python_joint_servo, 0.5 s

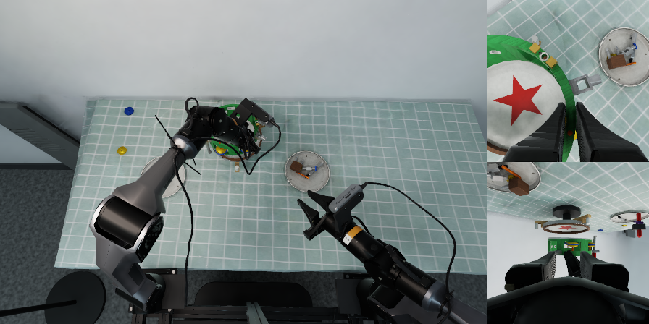R joints 41 56 -12 7 -16 -6, 221 -109 174, 70 59 -40, -65 76 0, 30. L joints -27 107 -89 -22 52 28, 396 42 165, 26 -40 -88, -71 -70 11, 10. Camera 36 50 851, 39 1 -92, 2 -100 0
right.servo_j([0.710, 0.972, -0.216, 0.130, -0.281, -0.112])
right.gripper.move(0.030)
left.servo_j([-0.466, 1.875, -1.554, -0.382, 0.910, 0.481])
left.gripper.move(0.010)

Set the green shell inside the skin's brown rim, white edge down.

left.servo_j([-0.484, 1.884, -1.535, -0.391, 0.845, 0.493])
left.gripper.move(0.000)
